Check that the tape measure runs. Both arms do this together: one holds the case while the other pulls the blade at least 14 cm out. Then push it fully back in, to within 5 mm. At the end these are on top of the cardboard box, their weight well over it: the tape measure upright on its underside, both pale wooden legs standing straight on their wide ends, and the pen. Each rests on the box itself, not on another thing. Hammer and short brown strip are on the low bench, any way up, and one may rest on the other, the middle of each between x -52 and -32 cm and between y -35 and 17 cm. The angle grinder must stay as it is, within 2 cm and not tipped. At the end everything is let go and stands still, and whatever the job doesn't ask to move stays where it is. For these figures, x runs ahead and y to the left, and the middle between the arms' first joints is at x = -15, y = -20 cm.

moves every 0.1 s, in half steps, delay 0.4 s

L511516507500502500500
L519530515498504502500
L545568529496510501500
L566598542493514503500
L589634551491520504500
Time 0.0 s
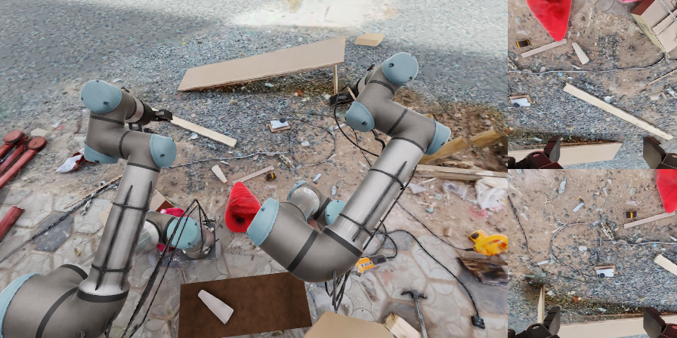C562 R580659402496587549401502489088 L404659386497587549400501492087

L607658555488524506500
L617674553488530506500
L624684550486532507500
L629688545486536507493
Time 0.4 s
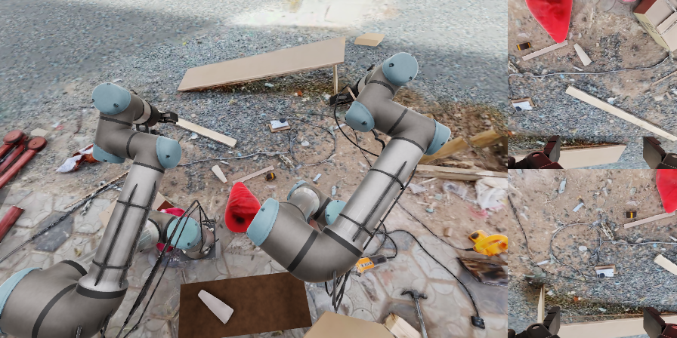C562 R580659402496587549401502489088 L410668390499588548400500496087

L632692540486536509493
L633692536484538509489
L634694532484540509489
L633694530484540509492
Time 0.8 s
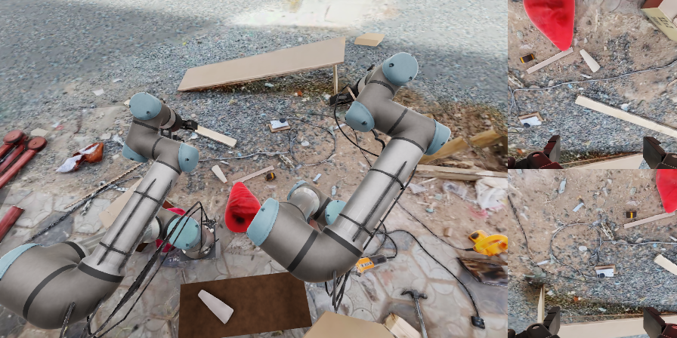C562 R580659402496587549401502489088 L424689396502590543400498509087

L633694530484540509493
L633694528483540511492
L633694528481540510493
L634694526481540510492
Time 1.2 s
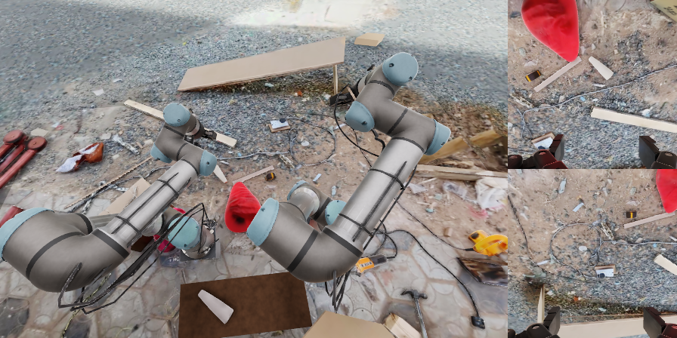C562 R580659402496587549401502489088 L440711401505593537403496525077

L634694526481540510492
L634694526481540510494
L633694528483540511495
L633694530483538511500
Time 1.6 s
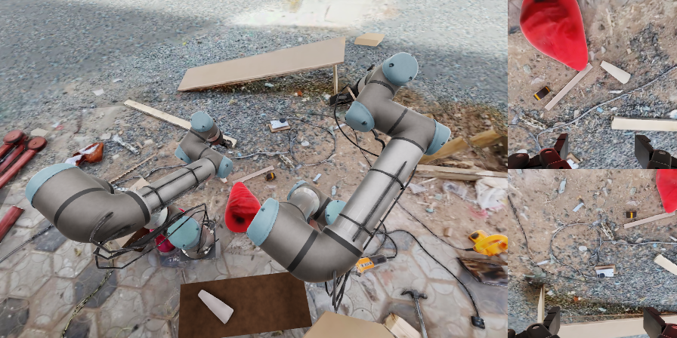C562 R580659402496587549401502489088 L456734405507595529409494541069

L633694530484538509500
L633694530484538509500
L633694530484538509500
L633696530484536509500
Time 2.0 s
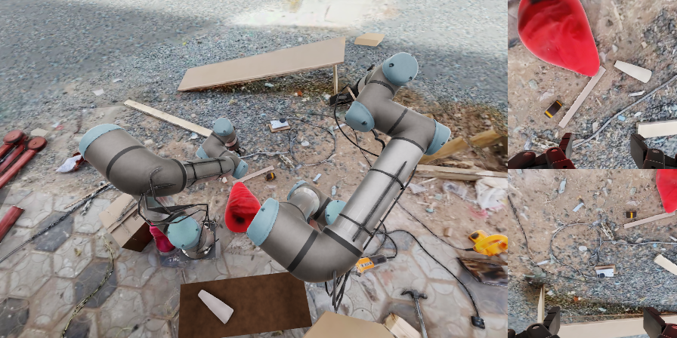C562 R580659402496587549401502489088 L472757409506598520417494556064

L633696530486536509500
L632696532486536509500
L632696532486534509500
L632696532488534510500
